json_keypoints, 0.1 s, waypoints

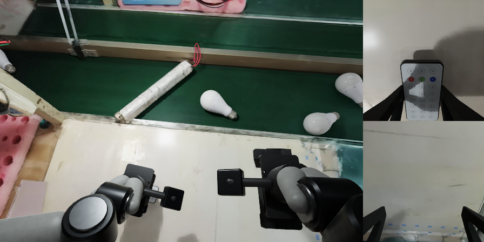R 301 -175 135, -1 0 -100, 100 1 -1, 89. L 284 100 29, -2 -1 -100, -99 16 1, 41. Camera 265 -15 564, 39 4 -92, 6 -100 -2
{"right": {"points": [301.7, -175.4, 254.6, 246.7, -176.0, 134.9, 355.5, -174.3, 134.4]}, "left": {"points": [286.2, 101.3, 148.5, 254.1, 105.5, 29.0, 314.6, 95.5, 28.1]}}

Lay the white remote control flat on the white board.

{"left": {"points": [287.3, 101.3, 138.3, 278.2, 101.9, 18.2, 298.0, 98.6, 18.4]}}
